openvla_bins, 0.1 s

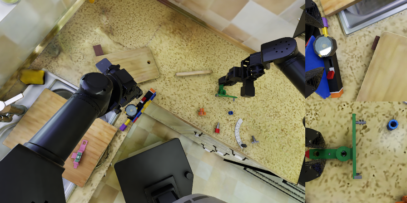R 396 -98 884, -15 23 96, -98 -16 -11, 22. L -106 14 697, -6 29 96, 75 -62 23, 82. Camera 799, 14 -19 -97

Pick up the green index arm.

129 127 123 128 128 128 0 128 128 128 128 128 128 230
